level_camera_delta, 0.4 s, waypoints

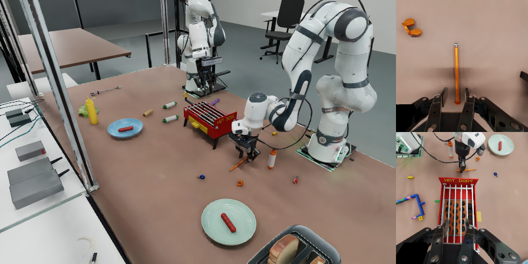R 51 555 1231, 17 93 -33, -81 -6 -58, 36. L 227 784 960, -5 99 10, -69 -11 72, 38. Camera 806, 0 55 84, 100 0 0

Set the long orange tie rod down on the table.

R500500500500500500499 L499503500500500500499
